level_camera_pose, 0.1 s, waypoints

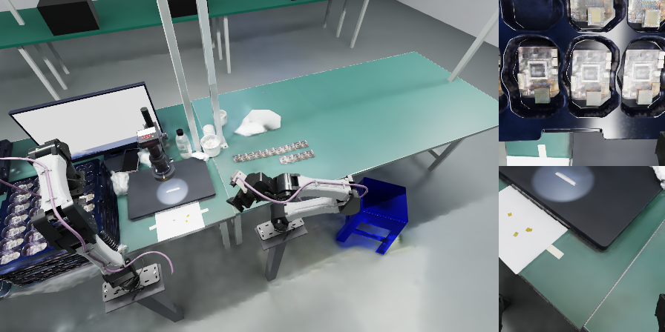R -56 822 523, -72 58 39, 47 0 88, 88. L -622 772 466, -19 98 -6, -39 -3 92, 88. Camera 1021, 0 78 62, 100 0 0
R486706381428558539547500588088 L344693366481598494461497592088

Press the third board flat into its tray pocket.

R486706381428558538546500589089 L345691366479598497461495592090
